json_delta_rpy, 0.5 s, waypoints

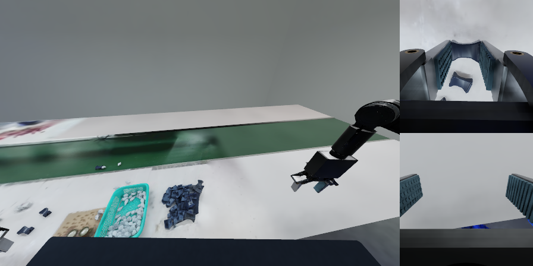R 377 -441 92, 2 1 -100, -4 -100 -1, 84. L 197 671 47, 0 0 -100, -36 93 0, 29. Base. Camera 100 0 559, 84 1 -54, 1 -100 -1

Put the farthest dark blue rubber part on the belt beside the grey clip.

{"right": {"position": {"x": 0.2, "y": -0.1, "z": -0.1}}, "left": {"position": {"x": 1.2, "y": 1.1, "z": 5.8}, "rotation": {"roll": 0.0, "pitch": -0.1, "yaw": 0.0}, "grip": 0.28}}
